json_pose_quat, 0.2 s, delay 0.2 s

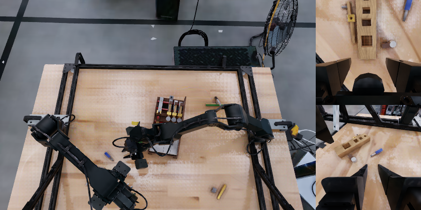R -98 143 46, -23 73 -64, 95 30 0, 23. L -234 184 87, 6 10 -99, 83 -56 -1, 60. Camera -321 20 1040, 42 -1 -91, 1 -100 2
{"right": {"position": [-0.098, 0.143, 0.046], "rotation": [0.340, -0.534, -0.733, -0.249], "gripper": 0.023}, "left": {"position": [-0.234, 0.184, 0.087], "rotation": [0.031, -0.881, -0.469, -0.052], "gripper": 0.060}}

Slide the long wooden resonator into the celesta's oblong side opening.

{"left": {"position": [-0.244, 0.178, 0.052], "rotation": [0.040, -0.875, -0.476, -0.077]}}
